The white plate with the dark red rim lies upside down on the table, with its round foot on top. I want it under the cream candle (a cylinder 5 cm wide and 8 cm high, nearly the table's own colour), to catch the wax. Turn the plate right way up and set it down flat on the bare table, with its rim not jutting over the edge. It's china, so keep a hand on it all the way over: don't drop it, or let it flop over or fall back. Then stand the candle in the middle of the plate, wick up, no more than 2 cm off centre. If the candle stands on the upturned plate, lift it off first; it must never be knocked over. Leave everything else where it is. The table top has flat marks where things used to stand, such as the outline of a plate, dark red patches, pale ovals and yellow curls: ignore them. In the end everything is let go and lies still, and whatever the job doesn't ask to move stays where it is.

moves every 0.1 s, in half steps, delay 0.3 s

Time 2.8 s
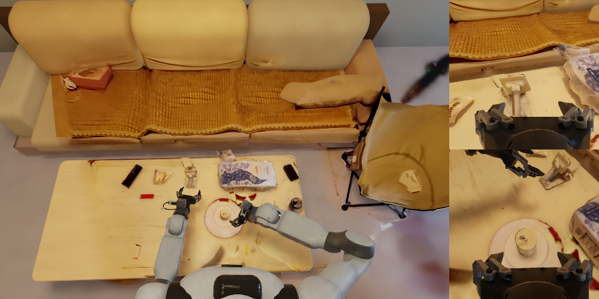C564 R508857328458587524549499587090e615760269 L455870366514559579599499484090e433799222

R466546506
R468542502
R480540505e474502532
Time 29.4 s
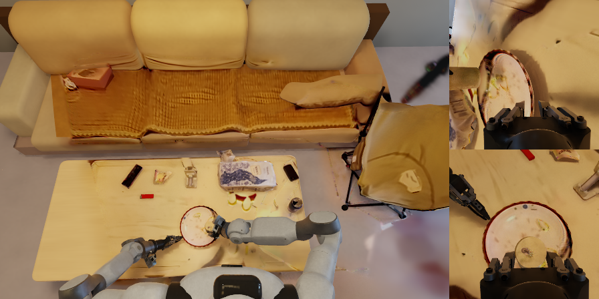C564 R477867314457587524549500587050e591763291 L439889302566568531443573463024e374760234

R477536512e459502515 L473462484
R483536509e465498516 L473466486
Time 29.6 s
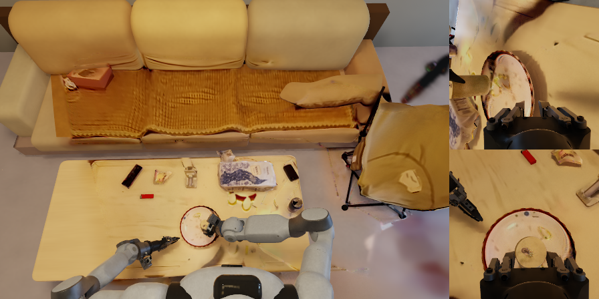C564 R470868317457587524549500587050e585764294 L434884300566568531442573463024e371754233

R489528511 L481474489
R495516510 L488486493
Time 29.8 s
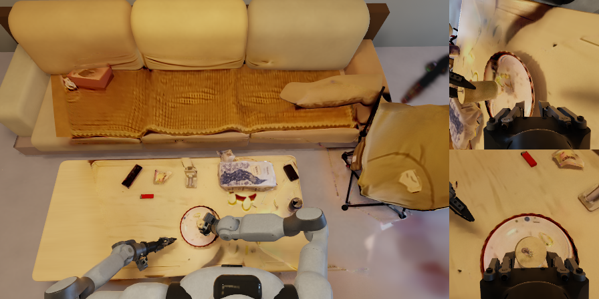C564 R467871318457587524549500587050e581765295 L431880298566568531443573463024e369750232

R500514504 L490488495
R500516500 L490486495
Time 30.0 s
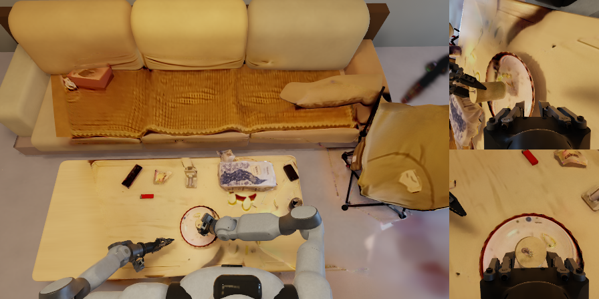C564 R465874318457587524549500587050e577765296 L429877297566568531443573463024e367746232

R500518498 L486486495
R500516500 L488486495
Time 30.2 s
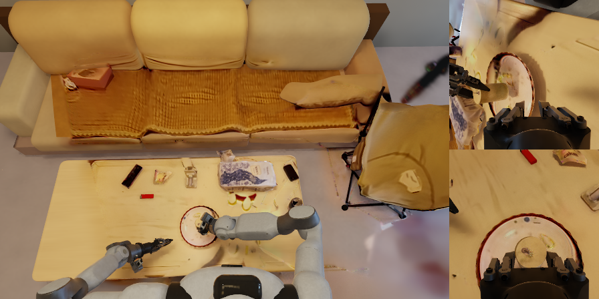C564 R464875319458587524549499587050e576765296 L428876296566568531443573463024e367744232

R500514500e492498505 L488488495
R502514500e492498505 L490488497
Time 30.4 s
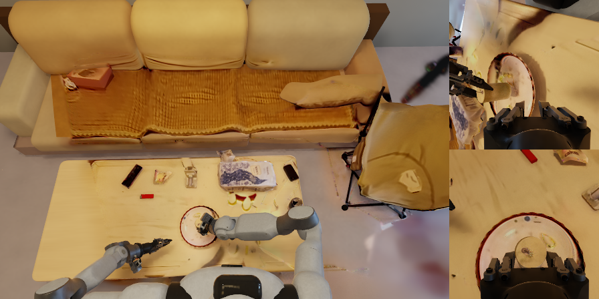C564 R464877319458587524549499587050e575766296 L427874296566568531443573463024e366743232

R502512502 L490490495
R502506504 L494494498
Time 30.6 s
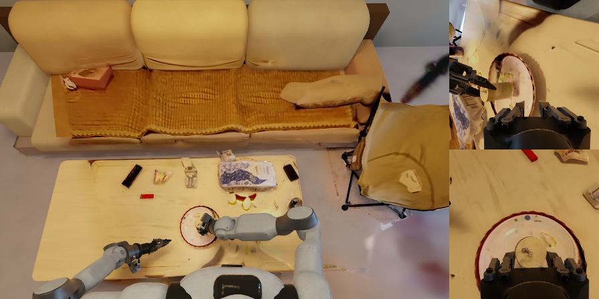C564 R464879319458587524549500587050e574766296 L426873296566568531443573463024e365741231

L496498498
hold
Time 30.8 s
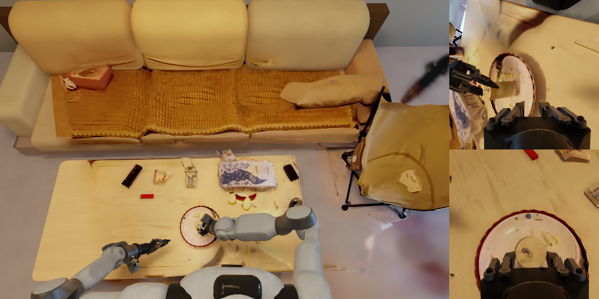C564 R464879319458587524549500587050e574766297 L425872295566568531443573463024e365740231

hold
hold
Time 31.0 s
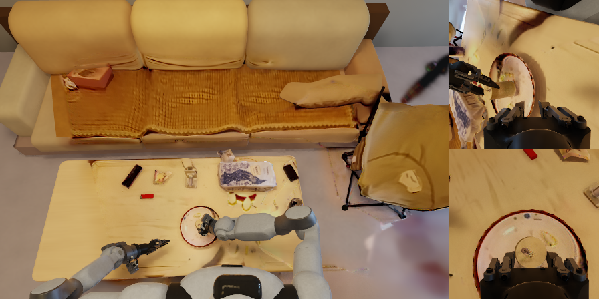C564 R464880319458587524549499587050e574766297 L425871295566568531443573463024e365739231

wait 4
R500508500
R500516500
R500518500
R500514500
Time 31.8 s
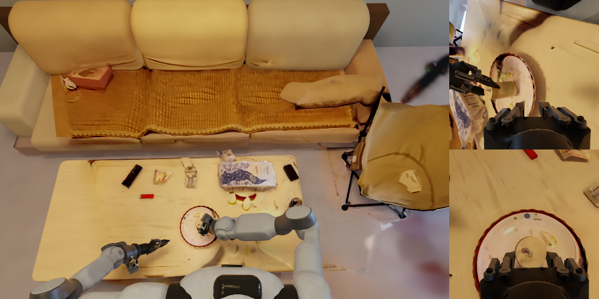C564 R464880319458587524549499587050e573766296 L425871295566568531442573463024e365739231

R500508500500500500527
R500504500500500500527
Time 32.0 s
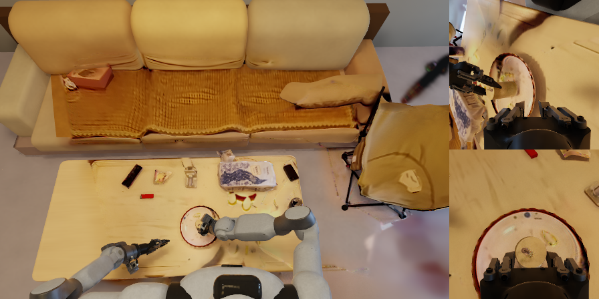C564 R464882319458587524549500587050e573767296 L425871295566568531442573463024e365739231

R502502498498500500520
R502502498498500500505
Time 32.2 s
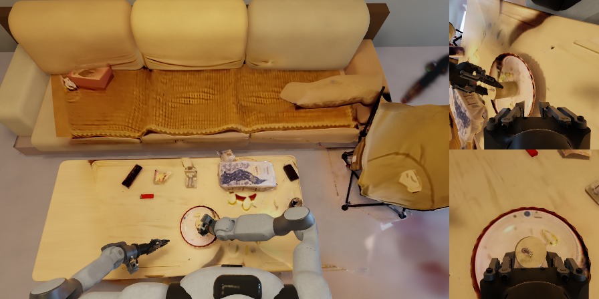C564 R464883319458587524549500587052e572767296 L425871295566568531442573463024e365739231

hold
R504502502
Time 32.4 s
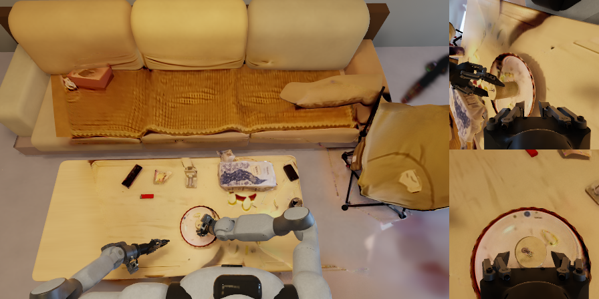C564 R464883319457587524549500587073e572768296 L425871295566568531442573463024e365739231

hold
R514474495
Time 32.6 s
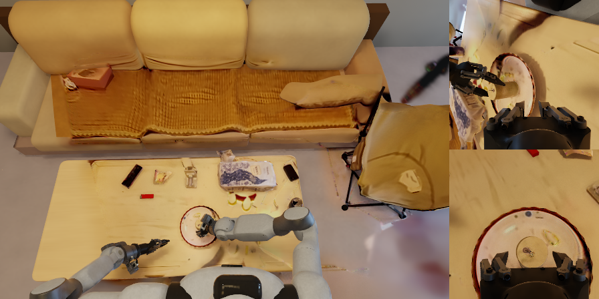C564 R464883319457587524549500587075e573767296 L425871295566568531442573463024e365739231

R525446488
R529418484
R530404476
R530398476
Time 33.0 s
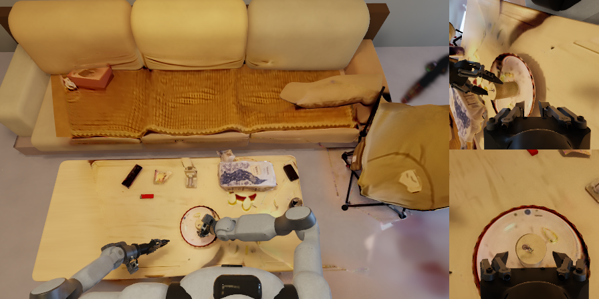C564 R466881318458588524549500587075e575766296 L425871295566568531442573463024e365739231

R528398476
R521410481
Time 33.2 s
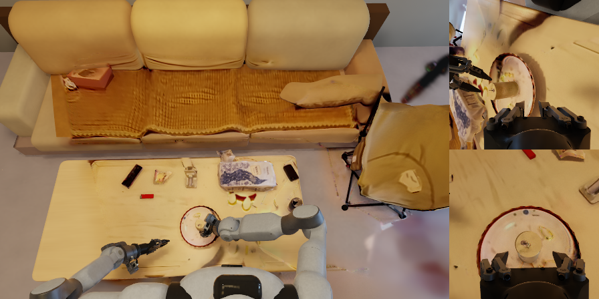C564 R470873317458588524550500587075e581762297 L425871295566568531442573463024e365739231

R517424485
R507456490e511462515
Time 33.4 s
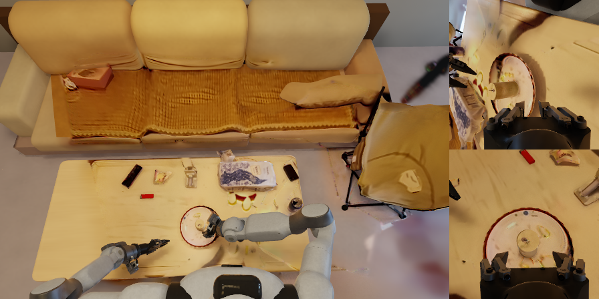C564 R474863315458588524550500587075e588758297 L425871295566568531442573463024e365739231

R500482496e497474516
hold
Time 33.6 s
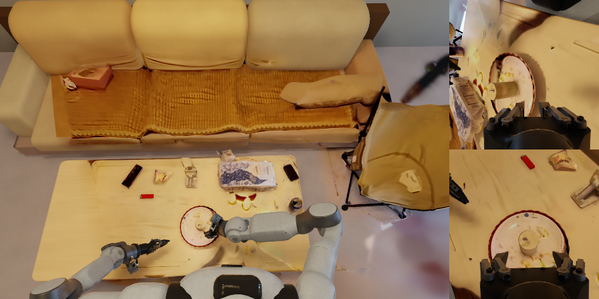C564 R476855313458588524549500587075e592754297 L425871295566568531442573463024e365739231

hold
hold
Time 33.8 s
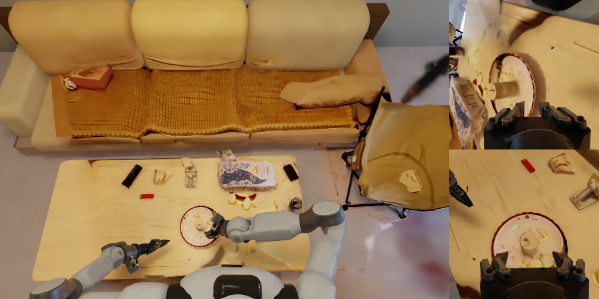C564 R477851312458587524550501587075e594751298 L425871295566568531442573463024e365739231

hold
hold
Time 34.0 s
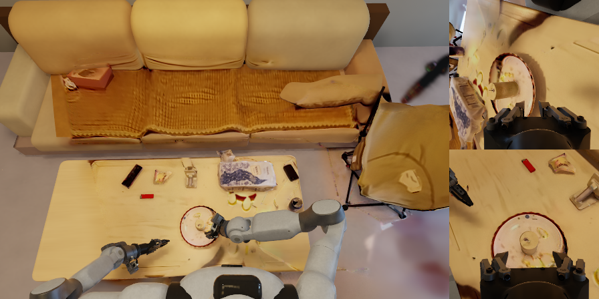C564 R477851312458587524549500587075e593750298 L425871295566568531442573463024e365739231

hold
hold
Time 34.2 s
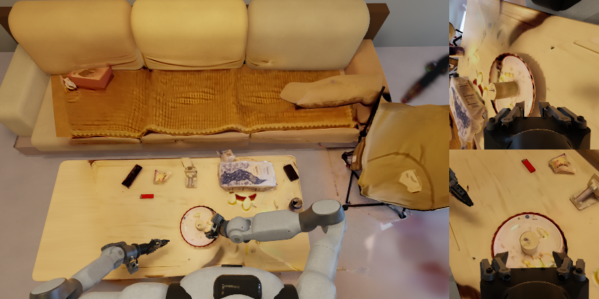C564 R477851312458587524549500587075e593750298 L425871295566568531442573463024e365739231

hold
hold
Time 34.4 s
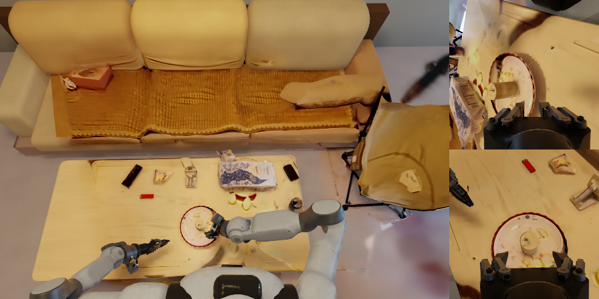C564 R477851312458587524549500587075e593750298 L425871295566568531442573463024e365739231

hold
hold
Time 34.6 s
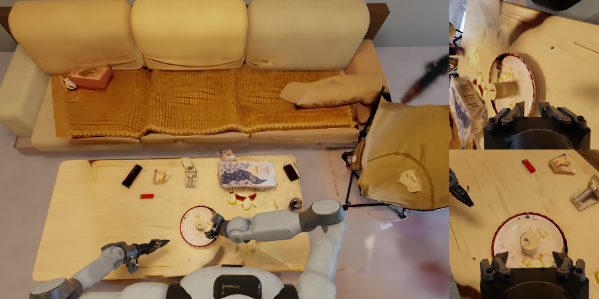C564 R477851312458587524549500587075e593750298 L425871295566568531442573463024e365739231

hold
hold
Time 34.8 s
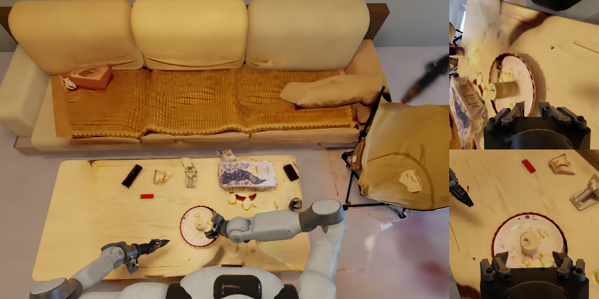C564 R477851312458587524549500587075e593750298 L425871295566568531442573463024e365739231

hold
hold
